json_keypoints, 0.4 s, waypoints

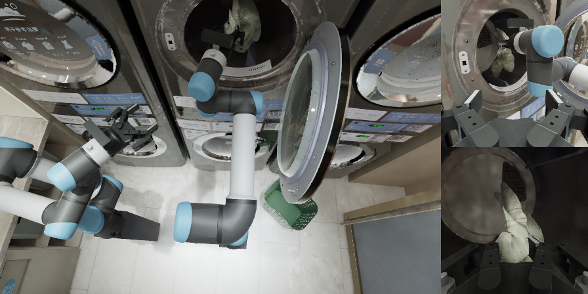R 628 -247 1557, 96 -26 -8, -26 -97 0, 24. L 289 -8 1517, 77 -64 -9, -64 -77 0, 85. Camera -64 -263 2198, 37 3 -93, 8 -100 0
{"right": {"points": [512.7, -215.8, 1566.8, 633.8, -225.8, 1556.6, 622.5, -268.0, 1556.8]}, "left": {"points": [197.4, 68.5, 1527.2, 255.8, -48.3, 1516.8, 322.8, 32.4, 1516.8]}}

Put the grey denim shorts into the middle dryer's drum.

{"right": {"points": [620.3, -223.5, 1523.9, 738.6, -245.9, 1519.3, 733.1, -265.6, 1519.3]}, "left": {"points": [197.4, 68.4, 1527.0, 255.7, -48.4, 1516.5, 322.9, 32.4, 1516.6]}}
